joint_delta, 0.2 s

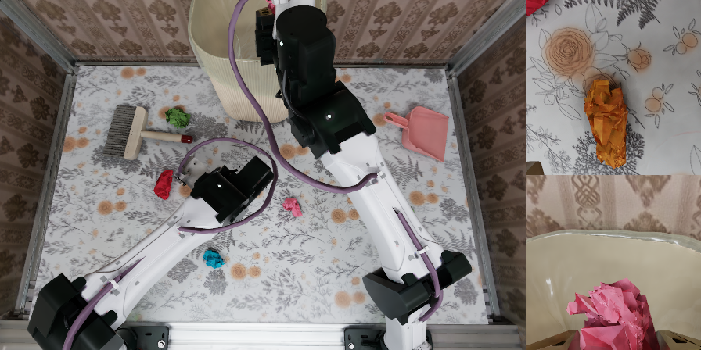R joints 29 130 137 -19 19 4, 599 -37 356, 96 17 -21, 17 -99 1, 33. L joints -41 116 90 -63 -29 -92, 346 111 86, 33 36 -87, 77 -64 3, 70. Camera 214 -14 750, 25 0 -97, 1 -100 0

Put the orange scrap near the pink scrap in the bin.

R500502504496500500467 L496500499483491502501
